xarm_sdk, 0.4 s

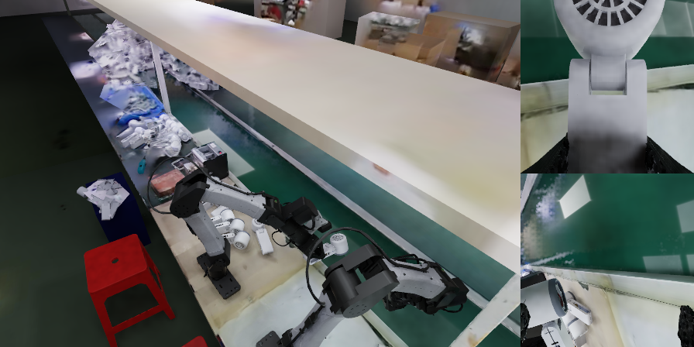R 368 -198 129, 28 74 -61, -32 -53 -78, 94. L 274 -20 131, 47 -46 -75, -22 -89 41, 41. Camera -238 -383 931, 47 63 -61, 80 -60 0
right.set_servo_cartesian([367.6, -197.7, 129.4, -128.0, 5.0, -24.5])
right.set_gripper_position(850)
left.set_servo_cartesian([274.0, -19.8, 131.3, 151.7, -31.2, 1.7])
left.set_gripper_position(367)

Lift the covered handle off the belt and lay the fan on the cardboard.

right.set_servo_cartesian([371.9, -187.8, 155.1, -125.4, 3.0, -23.4])
right.set_gripper_position(845)
left.set_servo_cartesian([235.2, 22.2, 113.9, 161.4, -36.0, 8.9])
left.set_gripper_position(0)
